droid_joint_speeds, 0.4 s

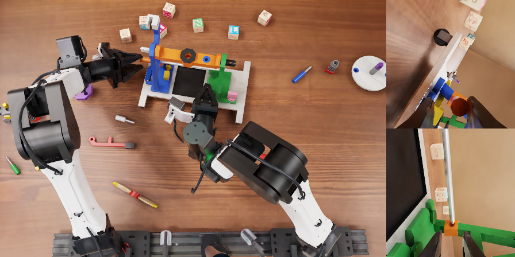R joints 49 131 48 72 56 -78, 401 0 73, 99 -12 -10, 9 -9 99, 18. L joints 11 133 80 -4 67 -61, 498 193 58, 41 -86 -31, 49 -9 87, 30. Camera 37 35 886, 30 0 -95, -1 -100 -1

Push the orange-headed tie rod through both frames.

[0.00, 0.00, 0.00, 0.00, 0.00, 0.00, 0.82, 0.05, 0.03, 0.07, -0.14, 0.02, 0.10, 0.68]
